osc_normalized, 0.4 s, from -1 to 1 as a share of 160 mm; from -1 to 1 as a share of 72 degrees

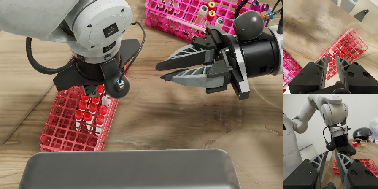R 339 -52 242, -22 98 1, 93 21 -29, 26. L 370 49 112, 1 -1 -100, -50 87 -1, 20. Camera 6 -4 842, 44 -2 -90, -1 -100 1

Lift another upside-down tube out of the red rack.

[0.000, 0.000, 0.000, 0.000, 0.000, 0.000, 0.38, 0.002, -0.004, 0.001, 0.000, 0.000, 0.000, 0.52]
